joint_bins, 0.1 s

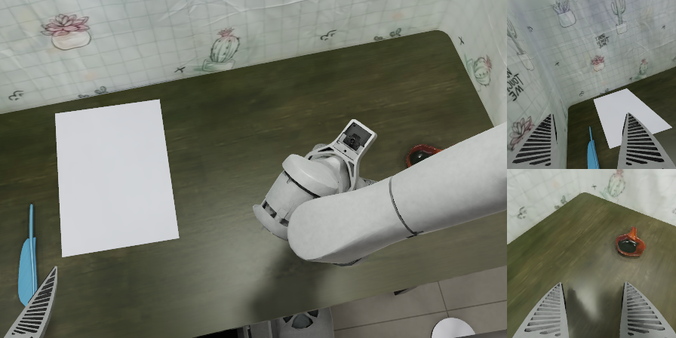R joints 26 -36 -144 -131 167 59 -63, 494 -284 65, 37 -42 -83, -75 -66 0, 101. L joints 154 -17 -3 -168 28 19 -28, 367 252 201, 94 -2 -35, -12 -95 -29, 119. Camera 194 -65 886, 37 -6 -93, -16 -99 0

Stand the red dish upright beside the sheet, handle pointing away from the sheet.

128 128 127 129 129 129 128 218 128 128 128 128 128 128 128 252
